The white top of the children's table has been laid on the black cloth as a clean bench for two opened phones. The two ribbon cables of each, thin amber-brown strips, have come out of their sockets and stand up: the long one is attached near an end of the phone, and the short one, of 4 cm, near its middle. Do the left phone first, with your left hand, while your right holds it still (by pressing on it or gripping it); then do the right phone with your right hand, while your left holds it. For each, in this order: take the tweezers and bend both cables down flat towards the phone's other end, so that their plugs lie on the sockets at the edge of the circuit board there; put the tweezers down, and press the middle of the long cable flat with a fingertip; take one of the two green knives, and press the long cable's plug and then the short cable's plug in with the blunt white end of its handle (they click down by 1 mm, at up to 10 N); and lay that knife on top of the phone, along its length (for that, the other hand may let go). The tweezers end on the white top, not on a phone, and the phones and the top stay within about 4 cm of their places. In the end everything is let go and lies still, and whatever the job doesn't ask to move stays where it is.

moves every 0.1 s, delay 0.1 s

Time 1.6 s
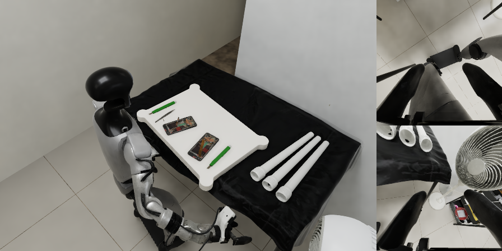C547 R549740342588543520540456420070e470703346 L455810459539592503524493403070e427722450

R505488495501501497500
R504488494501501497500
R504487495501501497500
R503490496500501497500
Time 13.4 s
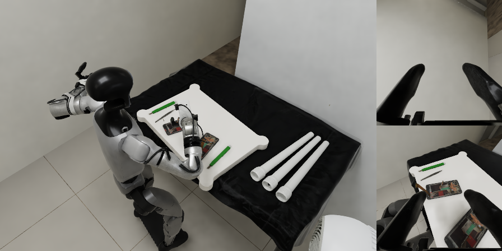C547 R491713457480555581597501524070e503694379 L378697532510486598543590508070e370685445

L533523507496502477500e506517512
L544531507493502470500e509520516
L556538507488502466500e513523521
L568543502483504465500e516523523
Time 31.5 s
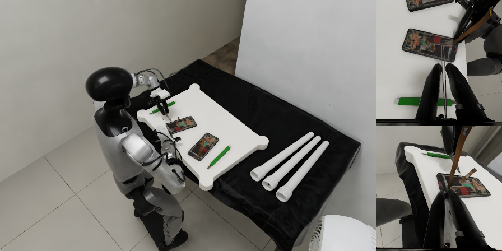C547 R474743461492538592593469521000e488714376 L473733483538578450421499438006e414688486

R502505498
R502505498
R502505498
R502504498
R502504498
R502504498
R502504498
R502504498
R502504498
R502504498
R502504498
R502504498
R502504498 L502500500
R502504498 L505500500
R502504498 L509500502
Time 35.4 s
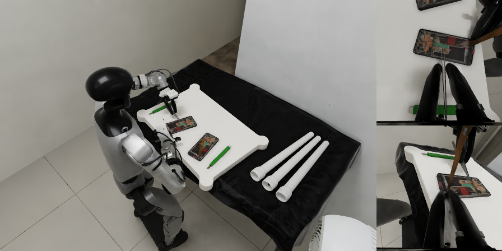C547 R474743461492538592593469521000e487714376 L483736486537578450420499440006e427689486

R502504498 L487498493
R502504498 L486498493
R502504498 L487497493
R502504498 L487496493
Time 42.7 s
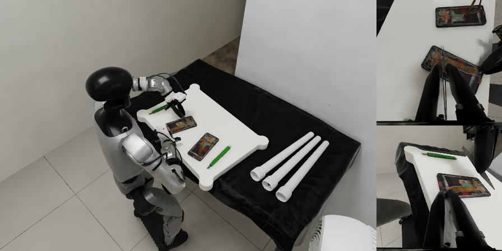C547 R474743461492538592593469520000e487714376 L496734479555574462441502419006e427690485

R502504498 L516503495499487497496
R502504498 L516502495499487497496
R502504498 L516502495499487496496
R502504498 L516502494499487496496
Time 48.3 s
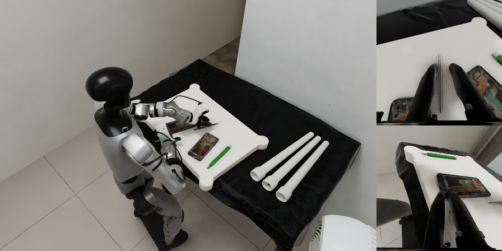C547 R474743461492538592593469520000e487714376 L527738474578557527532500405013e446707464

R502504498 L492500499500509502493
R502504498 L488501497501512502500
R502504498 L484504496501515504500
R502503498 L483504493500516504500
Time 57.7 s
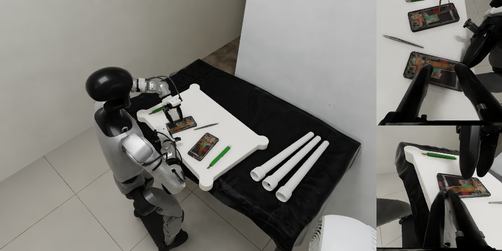C547 R474743461492538592593469520000e487714376 L488735471541574447421500439039e424690486

R501503498 L520497499496486491500e498513496
R502503498 L525494501494481488500e496516495
R502504498 L528490507494476487500e494519493
R502503498 L528488514493472486500e494521491
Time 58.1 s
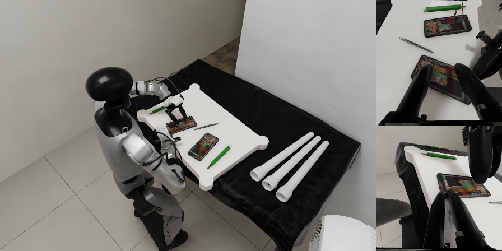C547 R474743461492538592593469520000e487714376 L495734472558566452434504425039e423694484

R502503498 L524487523493468486500e492522490
R501503498 L517488533494464488500e489522488
R502503498 L508490541494462490500e488522487
R502503498 L497494548495460492500e486522485
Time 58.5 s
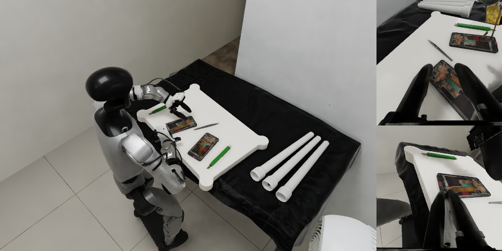C547 R474743461492538592593469520000e487714376 L502731481581553476469505405039e420702481

R502503498 L486498554495459495500e485520484
R502504498 L475502554496460497500e485519483
R502503498 L466506552497462500500e484517483
R502503498 L459510547498464502500e485514484
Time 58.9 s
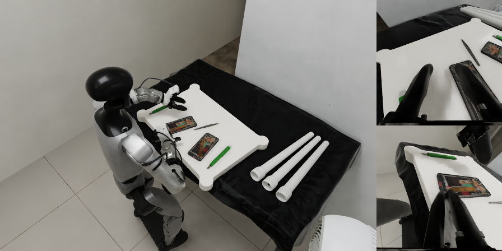C547 R474743461492538592593469520000e487714376 L494732502585549520524499403039e414709474

R501503498 L457510540498468504500e486511485
R502503498 L460510531499474504500e488509487
R502503498 L467509522499481504500e491507490
R502503498 L477507512499488503500e494505493
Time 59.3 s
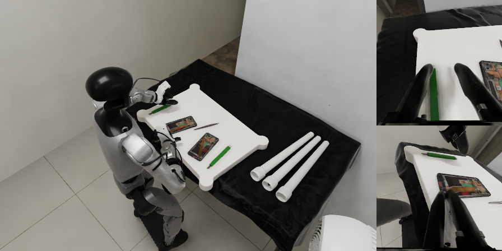C547 R474743461492538592593469520000e487714376 L481735514573552544553498415039e410713470

R502503498 L489505503499495502500e497503496
R502503498 L496504498
R502504498 L499505496
R502503498 L499505496
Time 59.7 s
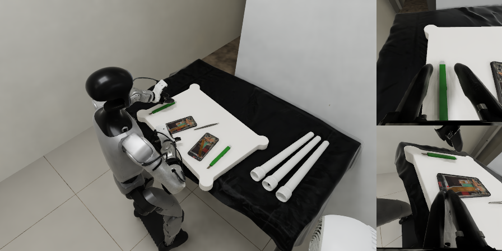C547 R474743461492538592593469520000e487714376 L477735517568553550560499420039e409713469

R502503498 L499505495
R501503498 L499505496
R502504498 L500503496
R502504498 L501502497
R501503498 L501502497
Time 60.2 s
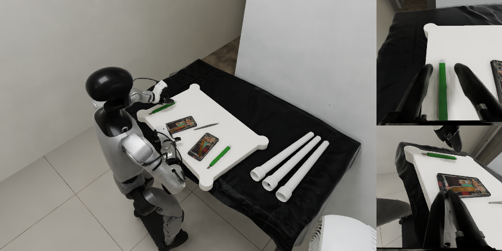C547 R474743461492538592593469520000e487714376 L477736516568554549559498420039e409713469

R501502499 L500502498
R501503498
R502504498
R502503498
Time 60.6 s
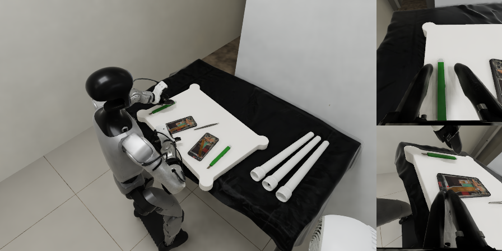C547 R474743461492538592593469520000e487714376 L477737515569554549559498419039e409714469

R501503498
R501502499
R502503498 L501501501
R502503498 L502502502
R501503498 L503505504
R502503498 L505507506
R502503498 L504506505
R502504498 L504506504
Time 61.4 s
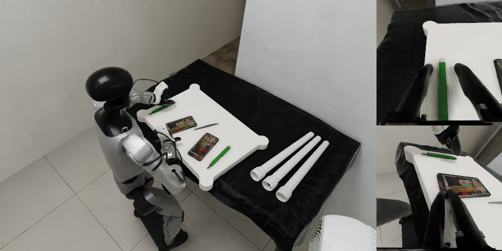C547 R474743461492538592593469520000e487714376 L478739517568554549559499420039e410714469

R502504498 L504505503
R502503498 L505505504
R501502498 L504504503
R501503498 L503504503
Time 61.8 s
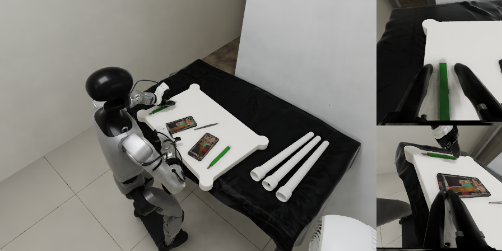C547 R474743461492538592593469520000e487714376 L479741518568555549559499420039e411714469

R502503498 L503504502
R502504498 L503504502
R501503498 L503504501
R502503498 L502503501
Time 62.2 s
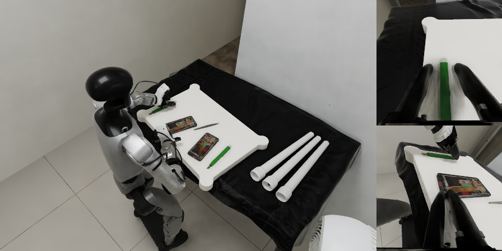C547 R474743461492538592593469520000e487714376 L479743518568555549559499420039e411714469

R501503498 L502502501
R502504498 L502501501
R502503498 L502502501
R501503498 L502502500
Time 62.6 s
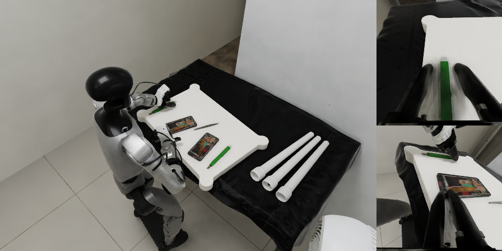C547 R474743461492538592593469520000e487714376 L479744519568555549559499420039e412714469

R501503498 L502503500
R502504498 L502503500
R502504498 L502504500
R501503498 L501505499
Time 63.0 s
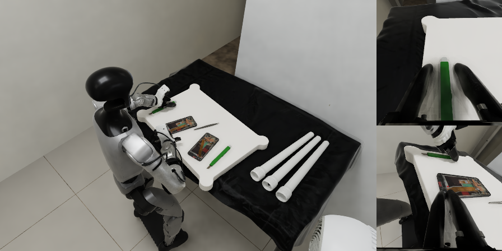C547 R474743461492538592593469520000e487714376 L479744519568553550559499420039e412714469

R501503499 L501506499
R501503498 L500507498
R501503498 L500508498
R501502498 L499507497
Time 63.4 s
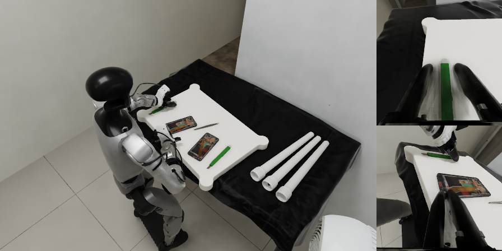C547 R474743461492538592593469520000e487714376 L480744519569552551559499420039e412715468

R501503498 L499508497
R502504498 L498507497
R502504498 L498507497
R501503498 L498507497
R501502498 L498507497
R501503498 L499506497
R502504498 L499506497
R502504498 L498506497
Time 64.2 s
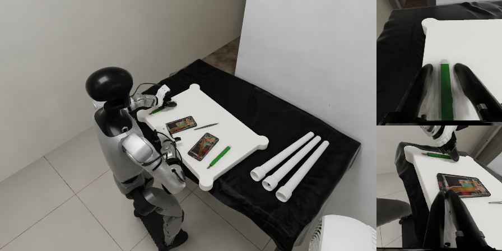C547 R474743461492538592593469520000e487714376 L480744520569552551559499420039e412715469

R501503498 L498506497
R501502499 L498506497
R501503498 L498506497
R502503498 L498506497
R501503498 L498506497
R501503498 L498506497
R502503498 L498506497499501502462
R502503498 L498506497499501502462
R502503498 L498506497498501502476
R502503498 L498506497498500502485
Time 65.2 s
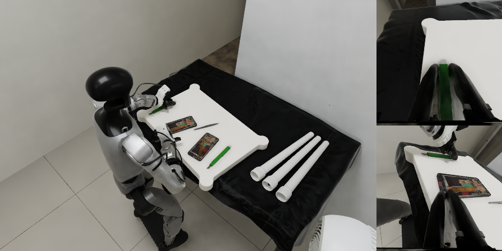C547 R474743461492538592593469520000e487714376 L480744520569551551559500419016e412715469

R502503498 L498505498499500502485
R502504498 L498505498499500501485
R502503498 L498505498
R502503498 L498505498
R501503498 L498504498
R502504498 L498504498
R502503498 L498499498
R501503498 L498494499
R501503498 L499489499
R502504498 L499485501
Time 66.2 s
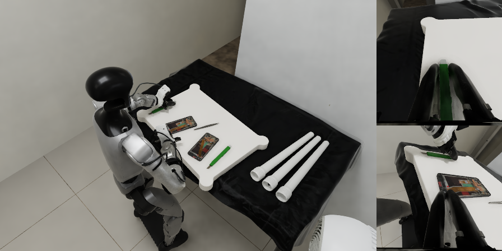C547 R474743461492538592593469520000e487714376 L480744518568554549558500419016e412714469

R502503498 L500480504
R501503498 L502475506
R501503499 L503474508503499497490
R502503498 L505474509504499495490
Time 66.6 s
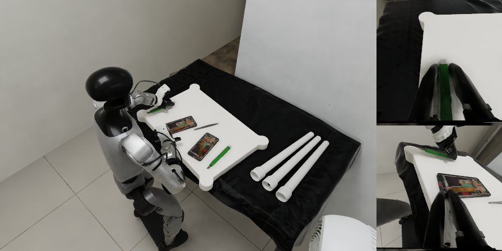C547 R474743461492538592593469520000e487714376 L479743517567558547558499418016e412714470

R501503498 L505478508504499495490
R501502498 L505481508504499495490
R502503498 L504482508504499495490
R501503498 L504482509504499495490
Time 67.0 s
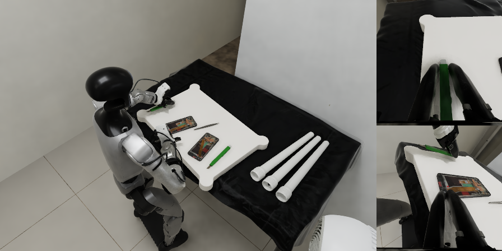C547 R474743461492538592593469520000e487714376 L479742517567559546558499418016e412713470

R502504498 L504482508504499495490
R502503498 L504483508504499496490
R502503498 L504486506504499496490
R501503498 L503491504503500497490
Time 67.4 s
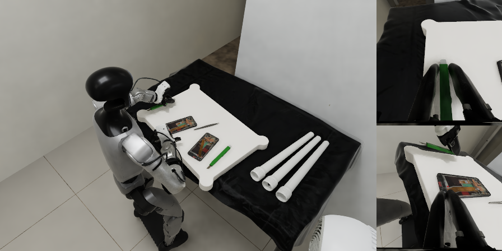C547 R474743461492538592593469520000e487714376 L480739518568556548558499419016e412713471

R502503498 L502495502
R502503498
R502503498
R502504498
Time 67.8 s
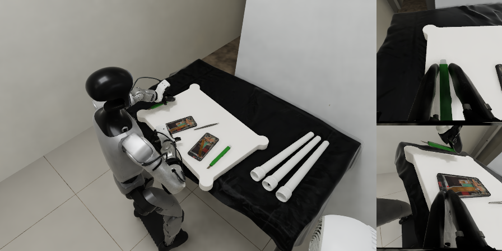C547 R474743461492538592593469521000e487714376 L480737519569554549558499419016e413712471

R502504498
R502503498 L503500498500501500490e502499501
R501502499 L513499491499507500490e506498503
R501503499 L528498479499515500490e511496506
R502503498 L540499465499523501490e517494508
R501503498 L546500454500530503490e521492510
R501502499 L548501444501536504490e525489511
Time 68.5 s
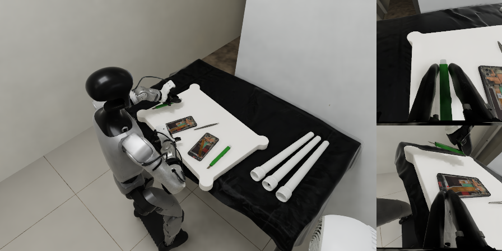C547 R474743461492538592593469521000e487714376 L491734512578552535542498409016e417711473

R501503498 L544503437503540507490e528485511
R501503498 L536506433504542510490e529482511
R501503498 L525509434506543513490e530479510
R502503498 L512513441508542517490e529477508
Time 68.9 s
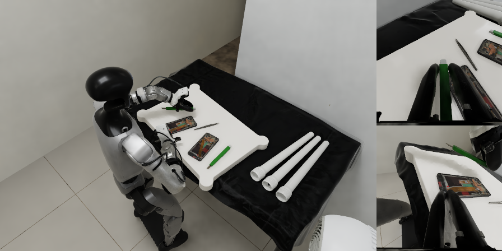C547 R474743461492538592593469521000e487714376 L509732487581558492488504401016e428704478

R502504498 L499516451510540520490e528475507
R502504498 L488517465512536523490e526473505
R502503498 L480516479513532525490e523472504
R501502499 L475514493514527525490e521473502
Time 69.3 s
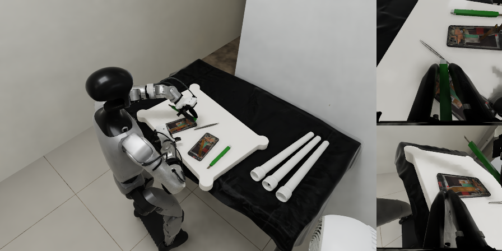C547 R474743461492538592593469521000e487714376 L509735473560574470447508416016e436696480

R501502498 L473510504514521524490e517474501
R502503498 L474506512513515522490e514477500
R501503498 L477502515511511519490e511480499
R502504498 L482500515509507515490e509485499
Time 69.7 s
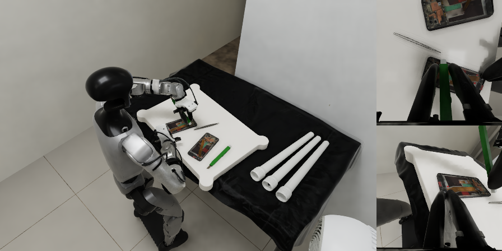C547 R474743461492538592593469521000e487714376 L501737472529591471425503434016e442687481

R502504498 L488499512507503510490e505490499
R501503498 L495499508504501505490e503495499
R501503498 L499499506
R501503498 L501498505
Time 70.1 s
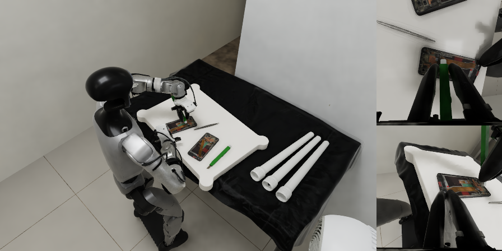C547 R474743461492538592593469521000e487714376 L496737475517595475421498439016e444684481

R502503498 L503498504
R501503498 L503498503
R501503498 L503498503
R502503498 L502498501
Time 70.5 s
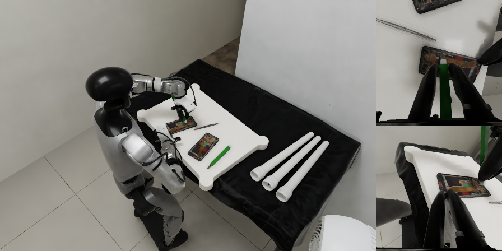C547 R474743461492538592593469520000e487714376 L496737476517595476421498438016e444683481

R502503498 L501499501
R502504498
R502504498
R502503498
R501502498
R501502499
R502503498
R502504498 L500501499
R501503498 L500504499
R501503498 L499507498
R501503498 L498511497
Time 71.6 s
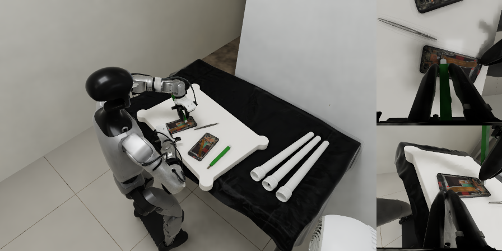C547 R474743461492538592593469521000e487714376 L497737476517596476422499438016e444683481

R502504498 L497512498
R501503498 L498511498
R501503498 L499510499
R501503498 L499510499
